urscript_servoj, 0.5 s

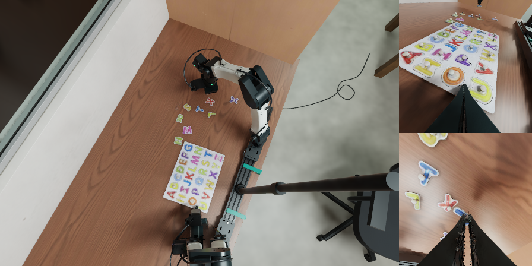R joints -25 111 77 -50 1 -62, 337 -415 73, 10 -6 -99, 61 -79 10, 8. L joints 26 94 9 -12 62 89, 155 165 19, 34 -81 -47, -89 -44 13, 0. Camera 166 119 1115, 11 -27 -96, -92 -39 0
servoj([-0.4277, 1.9332, 1.3448, -0.8804, 0.0141, -1.0851]) # right
rq_move(233) # right
servoj([0.4483, 1.6396, 0.1497, -0.2057, 1.0803, 1.5513]) # left
rq_move(255) # left

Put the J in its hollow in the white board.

servoj([-0.2274, 1.7694, 1.1653, -0.8456, 0.0203, -0.6375]) # right
rq_move(255) # right
servoj([0.4535, 1.6460, 0.1518, -0.2102, 0.9564, 1.5500]) # left
